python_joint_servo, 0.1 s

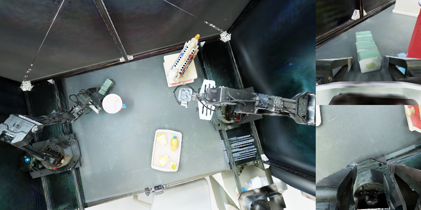R joints -23 -33 27 1 90 1, 72 -279 254, 4 10 -99, 92 -39 0, 39. L joints 53 25 59 22 -63 -2, 278 177 19, 49 -78 -38, -84 -54 0, 58. Camera 41 -83 1002, 9 -3 -100, -25 -97 0
right.servo_j([-0.395, -0.580, 0.467, 0.015, 1.562, 0.022])
right.gripper.move(0.039)
left.servo_j([0.929, 0.429, 1.038, 0.378, -1.093, -0.030])
left.gripper.move(0.058)

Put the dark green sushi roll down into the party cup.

right.gripper.move(0.040)
left.servo_j([0.924, 0.440, 1.025, 0.376, -1.099, -0.029])
